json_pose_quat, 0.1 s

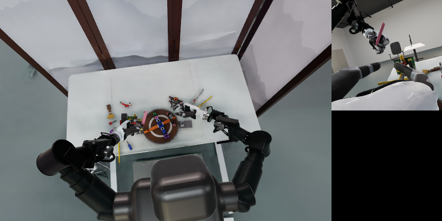R 433 -50 196, -18 94 28, 92 27 -30, 21, tips -30 132 183, -35 170 191, -34 130 137, -57 133 135, -75 133 133. L 361 125 248, 25 -97 -3, 81 22 -54, 9, tips 45 134 179, 52 160 187, 48 129 136, 70 130 131, 89 132 128. Camera 40 19 1244, 36 -2 -93, -8 -100 -2
{"right": {"position": [0.433, -0.050, 0.196], "rotation": [0.691, -0.449, -0.396, -0.405], "gripper": 0.021, "thumb": [-0.030, 0.132, 0.183], "index": [-0.035, 0.170, 0.191], "middle": [-0.034, 0.130, 0.137], "ring": [-0.057, 0.133, 0.135], "little": [-0.075, 0.133, 0.133]}, "left": {"position": [0.361, 0.125, 0.248], "rotation": [0.408, 0.264, 0.666, -0.566], "gripper": 0.009, "thumb": [0.045, 0.134, 0.179], "index": [0.052, 0.160, 0.187], "middle": [0.048, 0.129, 0.136], "ring": [0.070, 0.130, 0.131], "little": [0.089, 0.132, 0.128]}}

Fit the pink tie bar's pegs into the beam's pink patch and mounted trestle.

{"right": {"position": [0.430, -0.047, 0.193], "rotation": [0.699, -0.445, -0.378, -0.413], "gripper": 0.026, "thumb": [-0.029, 0.133, 0.182], "index": [-0.035, 0.169, 0.191]}, "left": {"position": [0.365, 0.115, 0.246], "rotation": [0.412, 0.264, 0.656, -0.574], "gripper": 0.000, "thumb": [0.045, 0.133, 0.179], "index": [0.052, 0.161, 0.187], "ring": [0.069, 0.130, 0.131]}}
